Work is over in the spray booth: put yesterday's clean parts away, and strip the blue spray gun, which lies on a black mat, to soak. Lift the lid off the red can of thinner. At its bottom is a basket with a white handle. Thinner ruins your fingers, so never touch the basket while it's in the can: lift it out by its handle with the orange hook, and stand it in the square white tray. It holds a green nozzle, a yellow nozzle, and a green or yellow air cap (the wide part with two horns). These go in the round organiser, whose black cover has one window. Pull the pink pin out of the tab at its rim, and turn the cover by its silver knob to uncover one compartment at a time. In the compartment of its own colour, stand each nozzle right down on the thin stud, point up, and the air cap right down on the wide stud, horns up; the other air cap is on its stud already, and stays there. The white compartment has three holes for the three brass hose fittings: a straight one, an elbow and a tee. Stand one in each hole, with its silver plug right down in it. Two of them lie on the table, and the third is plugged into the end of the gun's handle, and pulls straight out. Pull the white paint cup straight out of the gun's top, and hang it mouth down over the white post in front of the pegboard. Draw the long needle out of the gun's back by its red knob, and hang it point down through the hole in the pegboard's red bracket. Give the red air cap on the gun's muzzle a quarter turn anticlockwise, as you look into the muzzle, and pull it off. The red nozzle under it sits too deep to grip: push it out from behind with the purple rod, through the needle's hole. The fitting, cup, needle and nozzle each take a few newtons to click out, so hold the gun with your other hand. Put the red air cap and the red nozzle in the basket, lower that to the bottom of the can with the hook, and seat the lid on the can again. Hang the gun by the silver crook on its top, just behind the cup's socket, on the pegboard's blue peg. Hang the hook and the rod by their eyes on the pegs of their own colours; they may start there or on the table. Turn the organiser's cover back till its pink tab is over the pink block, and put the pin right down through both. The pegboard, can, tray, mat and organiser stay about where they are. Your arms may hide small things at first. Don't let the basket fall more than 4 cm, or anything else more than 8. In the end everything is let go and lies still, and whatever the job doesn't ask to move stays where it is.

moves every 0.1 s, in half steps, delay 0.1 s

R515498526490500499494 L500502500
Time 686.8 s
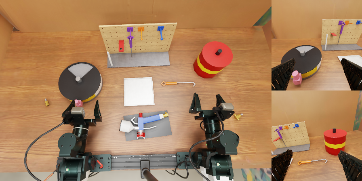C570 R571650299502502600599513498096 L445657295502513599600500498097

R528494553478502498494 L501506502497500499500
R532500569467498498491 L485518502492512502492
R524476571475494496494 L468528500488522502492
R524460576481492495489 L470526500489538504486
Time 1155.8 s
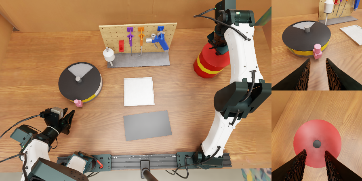C570 R595653354540589520545500411039 L422676290531546583594496467033

done
